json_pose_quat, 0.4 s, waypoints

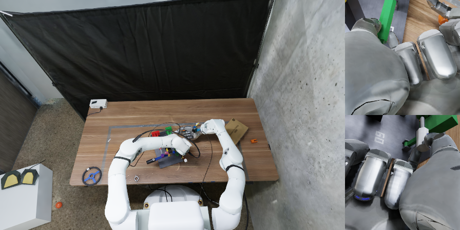R 638 -49 106, 1 100 -5, 2 5 100, 12, tips -37 -153 228, -37 -174 230, -13 -144 130, 6 -146 130, 25 -150 123. L 538 -12 106, 71 57 -42, 16 -71 -69, 14, tips -33 150 233, -34 172 232, -12 143 138, 9 144 134, 28 149 125. Camera -86 2 1391, 56 -1 -83, -4 -100 -2
{"right": {"position": [0.638, -0.049, 0.106], "rotation": [0.000, -0.011, -0.726, -0.688], "gripper": 0.012, "thumb": [-0.037, -0.153, 0.228], "index": [-0.037, -0.174, 0.230], "middle": [-0.013, -0.144, 0.130], "ring": [0.006, -0.146, 0.130], "little": [0.025, -0.150, 0.123]}, "left": {"position": [0.538, -0.012, 0.106], "rotation": [0.373, -0.840, 0.078, -0.386], "gripper": 0.014, "thumb": [-0.033, 0.150, 0.233], "index": [-0.034, 0.172, 0.232], "middle": [-0.012, 0.143, 0.138], "ring": [0.009, 0.144, 0.134], "little": [0.028, 0.149, 0.125]}}

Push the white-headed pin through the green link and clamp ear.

{"right": {"position": [0.637, -0.045, 0.107], "rotation": [0.000, -0.012, -0.726, -0.688], "gripper": 0.000, "thumb": [-0.038, -0.153, 0.229]}, "left": {"position": [0.537, -0.012, 0.106], "gripper": 0.000}}
